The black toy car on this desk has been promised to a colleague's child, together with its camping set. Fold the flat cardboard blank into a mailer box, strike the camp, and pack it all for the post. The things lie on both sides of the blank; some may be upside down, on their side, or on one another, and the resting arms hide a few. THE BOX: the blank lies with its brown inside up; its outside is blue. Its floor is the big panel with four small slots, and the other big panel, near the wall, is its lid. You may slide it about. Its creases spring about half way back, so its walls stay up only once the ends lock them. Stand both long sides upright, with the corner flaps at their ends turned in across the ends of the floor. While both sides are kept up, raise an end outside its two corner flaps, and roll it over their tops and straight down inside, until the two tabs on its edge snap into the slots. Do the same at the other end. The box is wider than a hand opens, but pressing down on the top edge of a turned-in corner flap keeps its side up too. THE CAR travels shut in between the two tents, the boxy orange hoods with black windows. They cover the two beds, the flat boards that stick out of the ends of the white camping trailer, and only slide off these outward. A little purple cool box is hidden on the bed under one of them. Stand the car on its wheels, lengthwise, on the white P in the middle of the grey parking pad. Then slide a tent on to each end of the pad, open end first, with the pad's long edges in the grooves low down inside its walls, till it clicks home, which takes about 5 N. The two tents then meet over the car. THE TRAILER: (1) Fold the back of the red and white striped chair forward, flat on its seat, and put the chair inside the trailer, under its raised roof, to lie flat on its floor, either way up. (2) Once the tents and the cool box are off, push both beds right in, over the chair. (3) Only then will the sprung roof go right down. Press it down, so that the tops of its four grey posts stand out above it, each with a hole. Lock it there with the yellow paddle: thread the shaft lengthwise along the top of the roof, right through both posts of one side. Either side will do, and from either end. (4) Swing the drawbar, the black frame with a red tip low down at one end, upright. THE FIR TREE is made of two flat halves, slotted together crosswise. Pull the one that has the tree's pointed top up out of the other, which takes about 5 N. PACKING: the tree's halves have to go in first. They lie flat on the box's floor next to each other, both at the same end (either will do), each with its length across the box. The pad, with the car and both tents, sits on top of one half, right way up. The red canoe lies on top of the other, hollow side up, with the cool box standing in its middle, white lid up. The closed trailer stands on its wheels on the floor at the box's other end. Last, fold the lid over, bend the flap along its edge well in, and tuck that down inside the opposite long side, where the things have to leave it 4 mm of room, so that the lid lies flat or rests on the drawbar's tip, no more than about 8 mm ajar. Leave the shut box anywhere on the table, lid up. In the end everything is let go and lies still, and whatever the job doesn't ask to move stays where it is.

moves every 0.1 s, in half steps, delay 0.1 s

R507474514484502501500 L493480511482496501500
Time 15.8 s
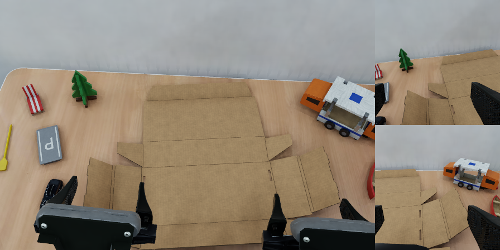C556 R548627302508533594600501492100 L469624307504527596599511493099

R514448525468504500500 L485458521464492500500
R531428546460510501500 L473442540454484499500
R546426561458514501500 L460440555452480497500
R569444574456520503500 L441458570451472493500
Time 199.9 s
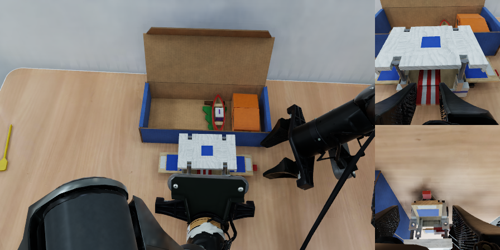C556 R538647330441581502494498400063 L508649321504553585600500495027

L508504530
L509502519
L509504515
L507506516
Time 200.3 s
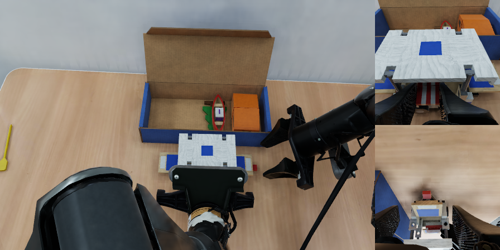C556 R538647330441581502494498400063 L508650324503553585600500496027

L507506518
L509504515
L509506513502500498490
L507508514504500498490
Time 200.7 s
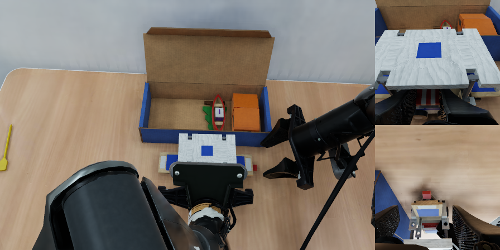C556 R538647330441581502494498400063 L508651327503553585600500496027

L505508510
L505500508
L505494508
L505494508504500500514
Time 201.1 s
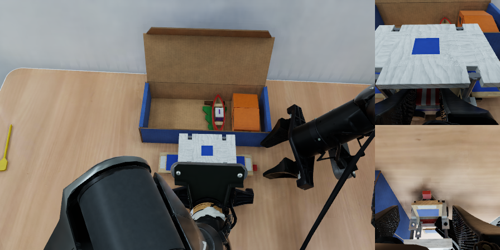C556 R538647330441581502494498400063 L509653327504554584600500496027

L504494506504502500506
L504492506
L502494504
L502496502
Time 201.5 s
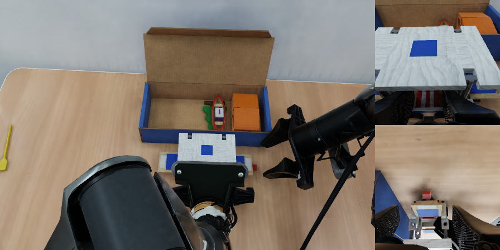C556 R538647330441581502494498400063 L509652328504553585600500495033

L500498502
hold
hold
hold
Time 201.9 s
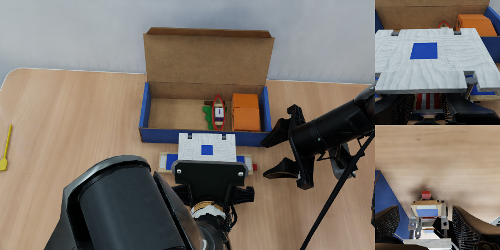C556 R538647330441581502494498400063 L509652328504552585600500495033

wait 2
L501494486
L502488474496500500500
L499476454496504500500
L494468436496508502500
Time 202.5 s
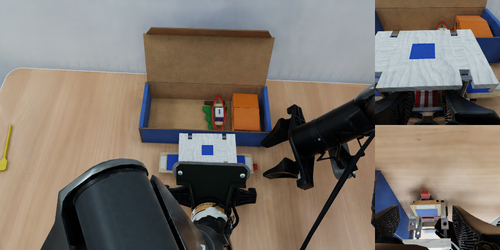C556 R538647330441581502494498400063 L510650326505552585600499495033

L491456430497510492500
L488444435499510484500
L483436461500502464500
L479434485497494450500
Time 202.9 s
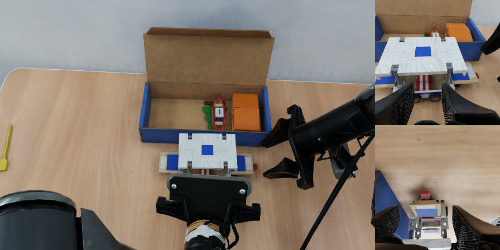C556 R538647330441581502494498400063 L510641317514551585599491489033

L466450506481480425512
L455468519465472404512
L446490526451464393506
L448500526444462389500
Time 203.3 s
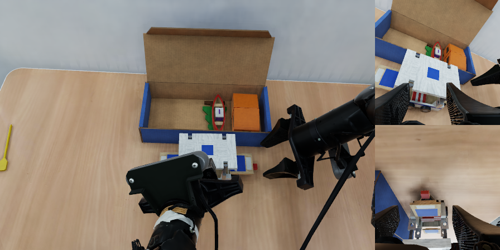C556 R538647330441581502494498400063 L503631320524550583585449507043

L453508521441462404511
L459510519438464418511
L463502521431470430505
L461500523421472435500
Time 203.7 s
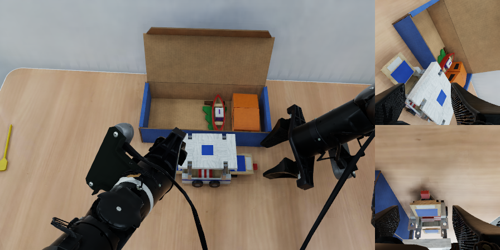C556 R538647330441581502494498400063 L493631326531560574540421547054

L457514519396480443510
L453522515380488446510
L460532507387494454505
L470538496401496461500
